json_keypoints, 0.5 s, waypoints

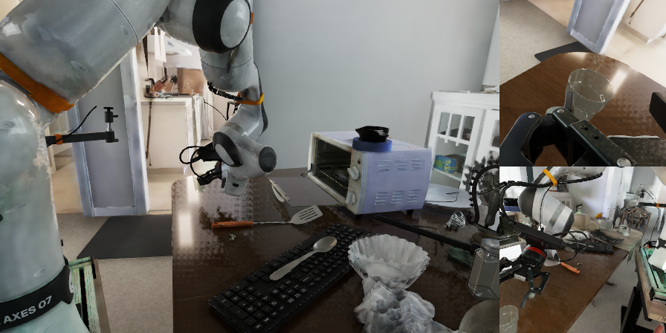R 478 514 71, -12 93 -35, 93 23 30, 76. Camera 93 -439 394, 49 83 -28, 86 -50 1
{"arm": {"points": [492.4, 402.3, 113.5, 433.2, 502.3, 56.9, 522.2, 524.9, 85.5]}}

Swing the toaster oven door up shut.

{"arm": {"points": [538.5, 402.8, 233.9, 511.8, 433.0, 111.1, 572.0, 496.5, 151.3]}}
